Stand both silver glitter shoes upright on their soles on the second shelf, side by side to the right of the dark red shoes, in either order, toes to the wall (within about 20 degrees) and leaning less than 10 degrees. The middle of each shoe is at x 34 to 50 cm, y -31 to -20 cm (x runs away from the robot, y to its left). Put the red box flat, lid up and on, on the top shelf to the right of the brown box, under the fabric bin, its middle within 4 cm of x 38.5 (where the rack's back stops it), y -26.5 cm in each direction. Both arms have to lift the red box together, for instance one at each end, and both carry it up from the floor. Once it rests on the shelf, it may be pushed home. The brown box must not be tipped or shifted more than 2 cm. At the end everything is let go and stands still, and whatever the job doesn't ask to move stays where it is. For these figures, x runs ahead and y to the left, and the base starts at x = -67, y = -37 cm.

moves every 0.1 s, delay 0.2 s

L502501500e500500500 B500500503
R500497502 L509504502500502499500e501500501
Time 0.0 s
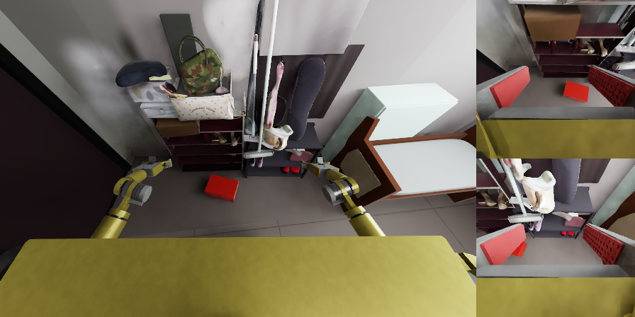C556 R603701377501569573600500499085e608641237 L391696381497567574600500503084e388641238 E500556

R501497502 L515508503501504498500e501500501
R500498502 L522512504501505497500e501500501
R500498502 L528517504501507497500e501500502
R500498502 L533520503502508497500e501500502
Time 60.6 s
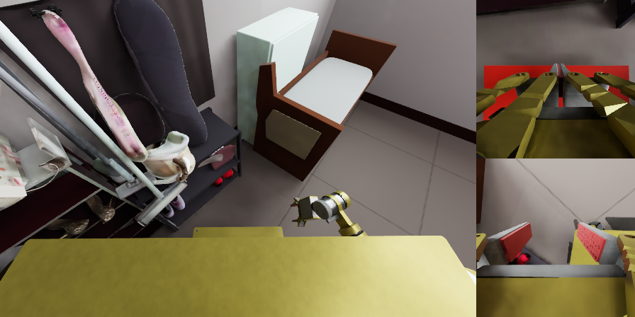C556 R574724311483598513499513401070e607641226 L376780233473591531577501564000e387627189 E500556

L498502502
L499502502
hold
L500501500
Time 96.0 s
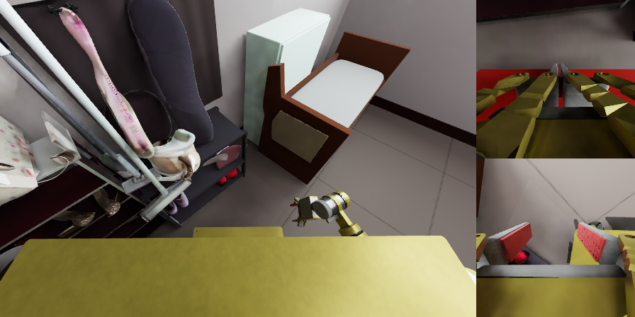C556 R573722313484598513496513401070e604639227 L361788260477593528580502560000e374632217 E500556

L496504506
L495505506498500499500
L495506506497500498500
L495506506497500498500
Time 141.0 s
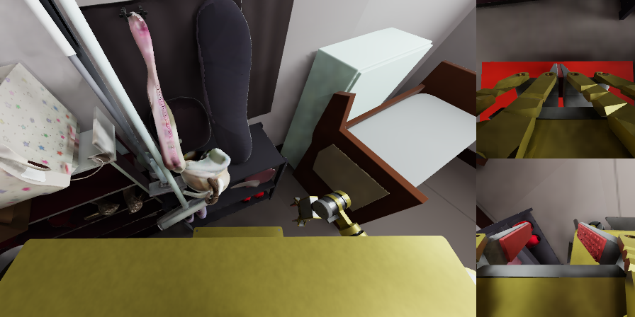C557 R573727306483598513497513401071e604644221 L378784229485590540595502532000e374632193 E500556

L500502501
L500502502
L500502502
L500502501
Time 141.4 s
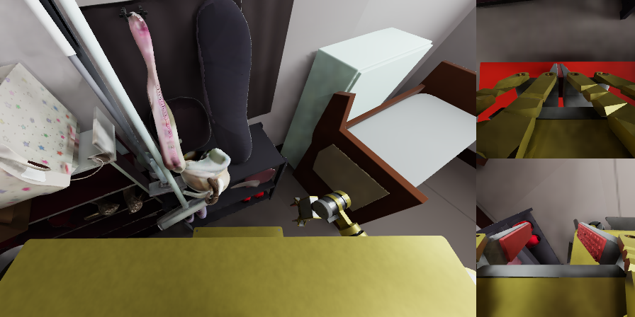C557 R573727306483598513497513401071e604644221 L378785229485590540595502532000e374632194 E500556

L500503501
L500503501
L500502502
L499502501
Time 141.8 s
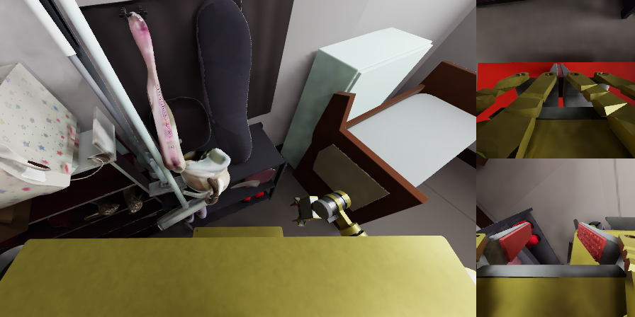C557 R573727306483598513497513401071e604644221 L378786229485590540595502532000e375633195 E500556

L500502501
hold
hold
hold
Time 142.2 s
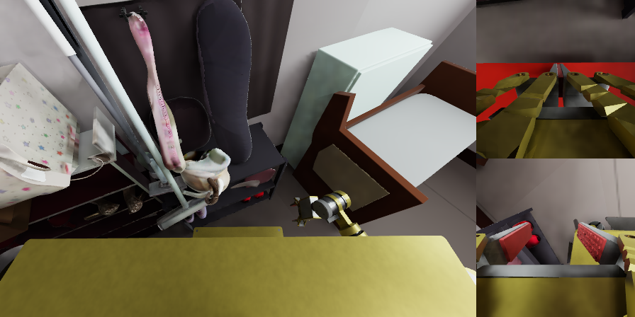C557 R573727306483598513497513401071e604644221 L378787230485590540595502532000e375634196 E500556

hold
L499502502
L499504503
L499504502
L500503501
L500502500
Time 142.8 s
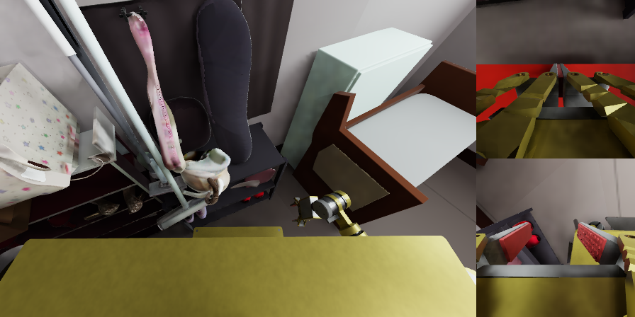C557 R573727306483598513497513401071e604644221 L377788231485590540595502532000e376634197 E500556

hold
L500501501
L500502500
L500501501
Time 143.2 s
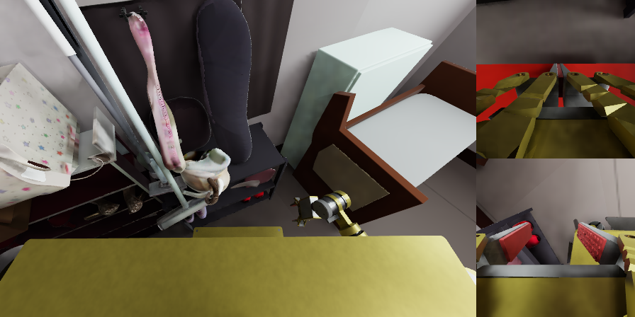C557 R573727306483598513497513401071e604644221 L378788231485590540595502532000e376635198 E500556

L500500502
L499500504
L499500504
L499500504
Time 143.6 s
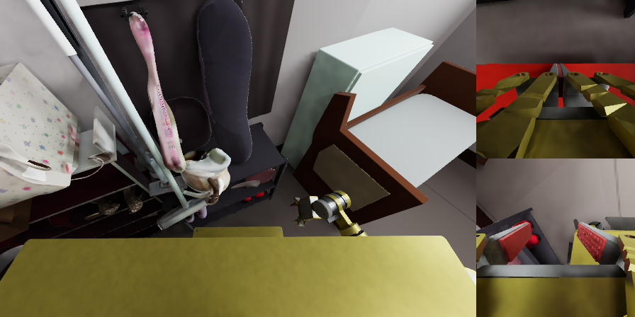C557 R573727306483598513497513401071e604644221 L378788231485590540595502532000e376635198 E500556

L498500505
L499500504
L499500503
L499501504
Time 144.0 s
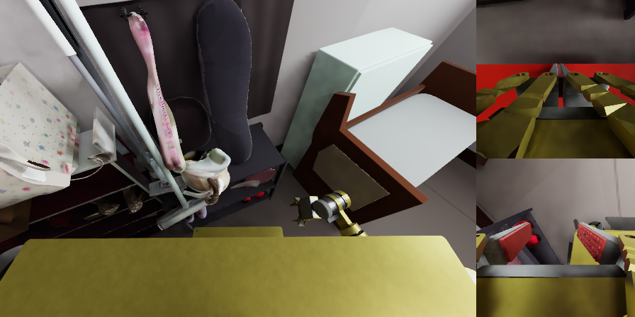C557 R573727306483598513497513401071e604644221 L377788233485590540595502532000e375635198 E500556

L499501504
L499501503
L500500503
L499500503
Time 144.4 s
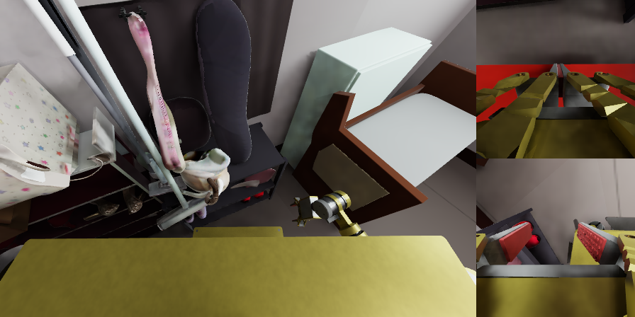C557 R573727306483598513497513401071e604644221 L376788235484590541595502532000e375635198 E500556

L499501502
L499501502
L499500503
L500500502
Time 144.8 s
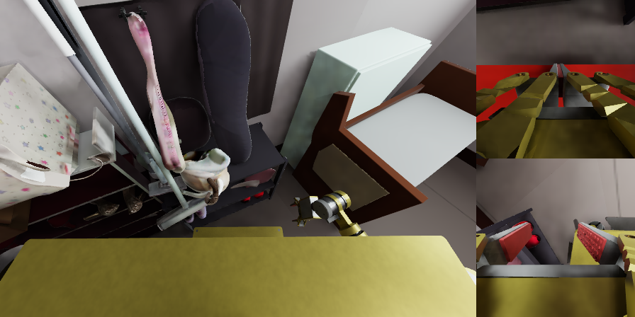C557 R573727306483598513497513401071e604644221 L376788236484590541595502532000e375635199 E500556

L500501502
L500501502
L499500502
L499501502
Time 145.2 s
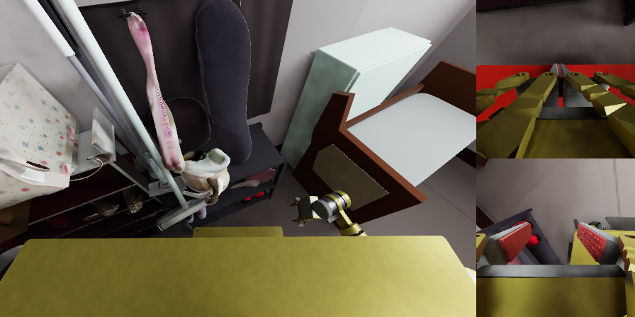C557 R573727306483598513497513401071e604644221 L375788237484590541595502533000e374635199 E500556

L500501502
L500500502
L499501502
hold
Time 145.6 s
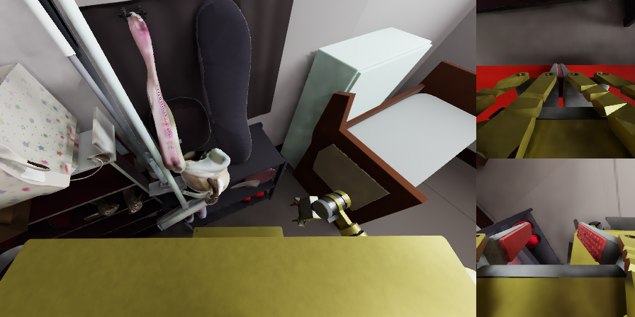C557 R573727307483598513497513401071e604644221 L375788237484590541594502533000e374635199 E500556

hold
hold
hold
hold
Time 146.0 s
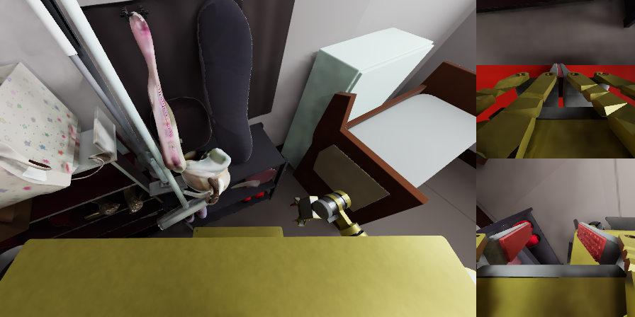C557 R573727306483598513497513401071e604644221 L375788238485590541595502532000e374635200 E500556

L499501503499500499500
L498501505
L497501507
L497502507499500500500 B501499495
L498503507
